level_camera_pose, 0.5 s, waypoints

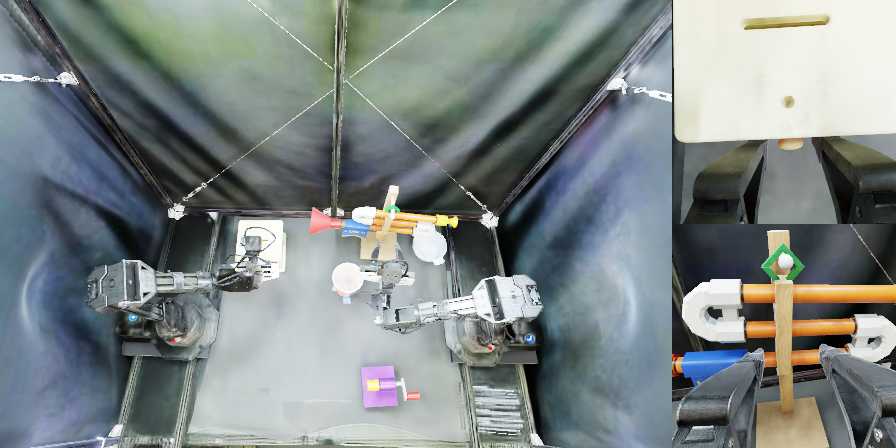R 174 956 420, 14 0 99, 99 1 -14, 40. L -226 1145 424, -2 83 56, 100 1 2, 33. Camera 1225, 2 89 45, 100 -3 0
R544739355514500599599501486040 L444786356498583556600501502033

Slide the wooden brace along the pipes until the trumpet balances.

L444781347498583556600501502033
